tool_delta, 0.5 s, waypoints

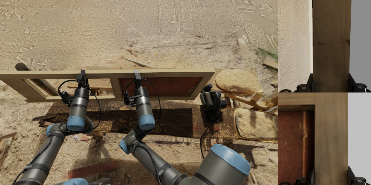R -19 700 445, -20 13 97, 0 -99 13, 50. L -315 696 442, -9 12 99, -1 -99 12, 51. Camera 1081, 0 90 43, 100 0 0

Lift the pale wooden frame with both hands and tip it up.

R488501498492488499460 L483504529493488501461
